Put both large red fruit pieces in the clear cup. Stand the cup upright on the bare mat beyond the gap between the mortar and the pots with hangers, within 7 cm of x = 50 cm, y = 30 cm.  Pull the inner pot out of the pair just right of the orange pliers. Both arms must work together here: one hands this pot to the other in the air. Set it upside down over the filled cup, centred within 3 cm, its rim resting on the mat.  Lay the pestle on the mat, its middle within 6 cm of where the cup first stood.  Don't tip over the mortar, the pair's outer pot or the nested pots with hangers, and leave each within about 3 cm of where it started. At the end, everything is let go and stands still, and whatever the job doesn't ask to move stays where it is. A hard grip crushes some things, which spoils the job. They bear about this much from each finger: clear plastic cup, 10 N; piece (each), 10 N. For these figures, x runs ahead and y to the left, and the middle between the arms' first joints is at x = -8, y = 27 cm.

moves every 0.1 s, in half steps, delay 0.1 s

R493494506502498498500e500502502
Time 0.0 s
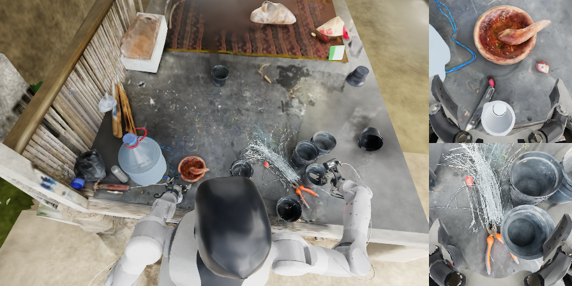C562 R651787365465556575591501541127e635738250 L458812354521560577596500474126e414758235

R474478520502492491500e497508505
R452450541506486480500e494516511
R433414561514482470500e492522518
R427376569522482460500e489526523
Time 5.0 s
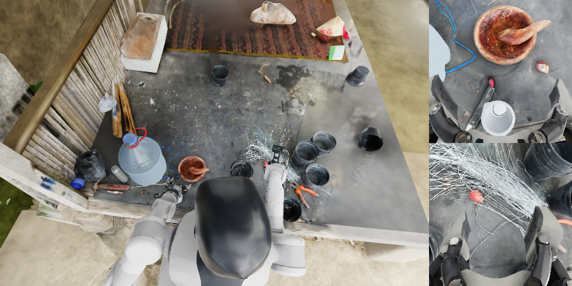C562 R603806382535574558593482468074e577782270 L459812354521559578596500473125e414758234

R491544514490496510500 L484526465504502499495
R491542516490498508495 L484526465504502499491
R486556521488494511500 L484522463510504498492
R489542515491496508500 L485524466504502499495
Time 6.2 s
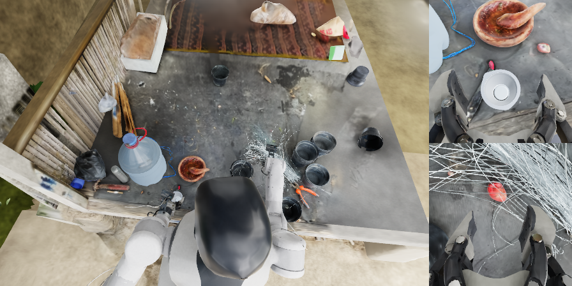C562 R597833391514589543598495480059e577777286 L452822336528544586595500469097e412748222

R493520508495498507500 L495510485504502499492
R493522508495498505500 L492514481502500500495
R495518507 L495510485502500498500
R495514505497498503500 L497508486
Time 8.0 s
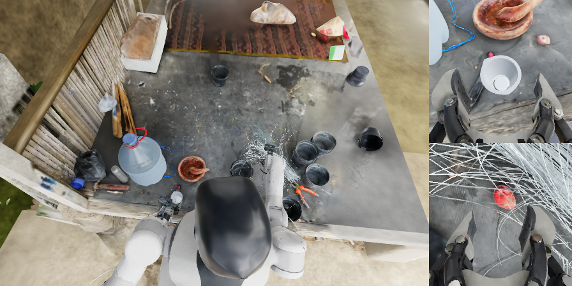C562 R595841395507592539598500483058e577772293 L450826331530539587595500468089e413748222

R511560514496500501495 L509548533500502500495
R511552514496500501495 L509544531500502500495
R508534510498500500495 L507530521
R507522503 L505520513
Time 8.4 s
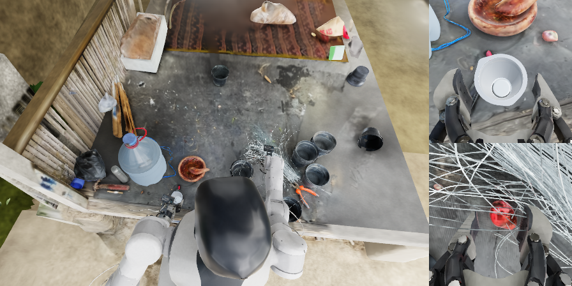C562 R596851398506592539598500483052e578768299 L451834336530539587594500467085e415754227

R506510501500500498495 L502508508500500500495
R506502499500500498495 L501502506502500500495
R506500499500500498495 L501500504500500500495
R504500499500500500495 L500500502500500500495
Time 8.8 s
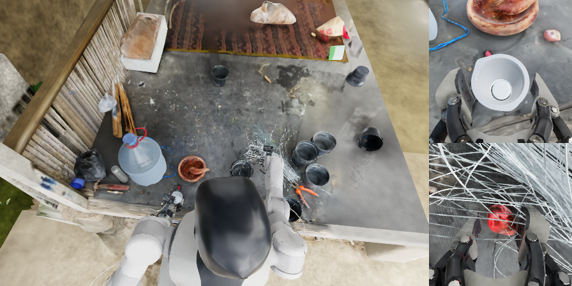C562 R596853399507592539599500483046e578766302 L452836337530539587594500467080e416756228

R504502499500500500495 L500498502500500500495
R504502499500500500495 L498498502500500500495
R504500499500500500495 L498498502500500500495
R502500500500500500495 L498500502500500500495
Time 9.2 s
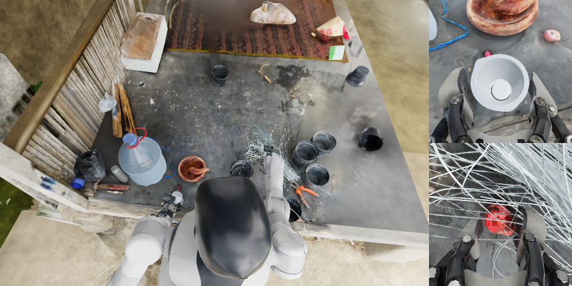C562 R597853398507592539598500483039e579766302 L452836337530539587594500467074e416756228

R500500500500500500495 L500500502500500500495
R500500500500500500495 L498500500500500500495
R500500500500500500495 L498500500500500500495
R500500500500500500495 L500500500500500500495
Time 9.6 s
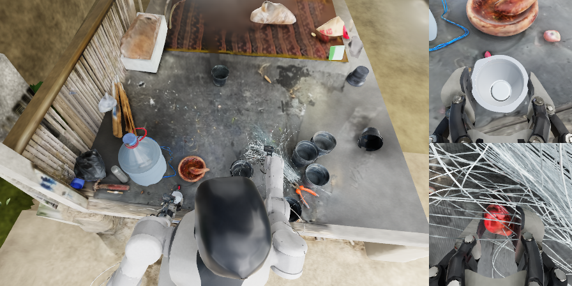C562 R597853399507592539598500483035e579766302 L452836337530539587594500467069e416756229

R500500500500500500495 L500500500500500500495
R500500500500500500508 L500500500500500500508
R499458494 L500458510
R499416488 L500416520
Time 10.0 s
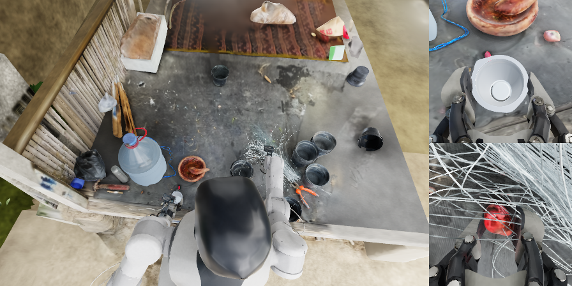C562 R597852398507592538599500483035e579766301 L452835337530540587594500467069e416755228

R503432497 L501432516
R504476501 L501474504
R501502496 L499502496
hold
